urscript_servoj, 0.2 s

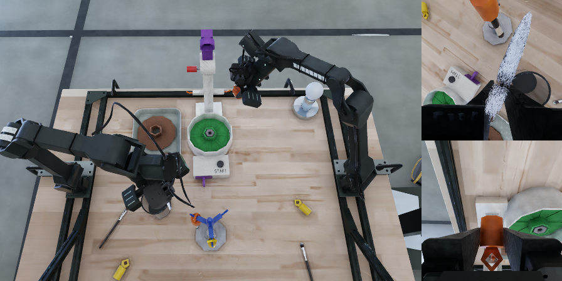R joints -45 121 106 -56 -20 -44, 298 -85 139, -3 47 -88, -100 -5 0, 28. L joints -11 86 80 -62 1 49, -68 128 202, -9 -37 -92, -51 81 -28, 11. Camera -294 4 1020, 42 1 -91, 0 -100 -1
servoj([-0.7797, 2.1067, 1.8507, -0.9856, -0.3481, -0.7716]) # right
rq_move(166) # right
servoj([-0.1994, 1.5094, 1.4012, -1.0811, 0.0126, 0.8566]) # left
rq_move(221) # left

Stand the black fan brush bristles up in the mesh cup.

rq_move(255) # right
servoj([-0.2031, 1.4150, 1.2796, -1.1276, 0.1452, 0.8048]) # left
rq_move(255) # left
